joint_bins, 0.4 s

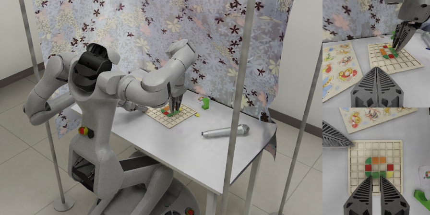R joints 31 8 -130 -58 78 -48 41, 532 54 35, 0 8 -100, 99 -14 -1, 27. L joints 106 27 -7 -142 -26 52 -1, 451 194 19, 75 -25 -61, -32 -95 0, 0. Camera -855 -990 1234, 64 52 -56, 63 -77 0

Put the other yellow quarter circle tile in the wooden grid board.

133 77 144 91 167 120 72 57 128 128 128 128 129 127 128 0
